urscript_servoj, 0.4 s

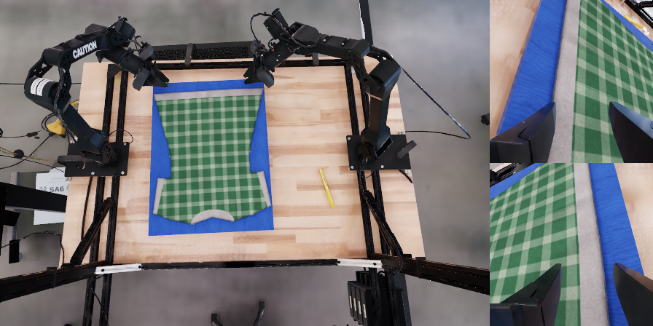R joints -45 115 83 -26 -48 -18, 239 -41 139, -29 77 -57, 90 1 -44, 37. L joints 74 101 65 -59 56 53, 231 239 137, -30 -78 -55, -81 -10 57, 37. Camera -273 -29 1014, 24 0 -97, -2 -100 -1
servoj([-0.7789, 2.0053, 1.4399, -0.4528, -0.8411, -0.3215]) # right
rq_move(138) # right
servoj([1.2838, 1.7595, 1.1301, -1.0364, 0.9742, 0.9243]) # left
rq_move(138) # left

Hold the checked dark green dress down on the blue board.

servoj([-0.6565, 1.9885, 1.6204, -0.8316, -0.4488, -0.7739]) # right
rq_move(152) # right
servoj([1.1696, 1.7067, 1.2403, -1.1769, 0.6219, 0.3436]) # left
rq_move(149) # left
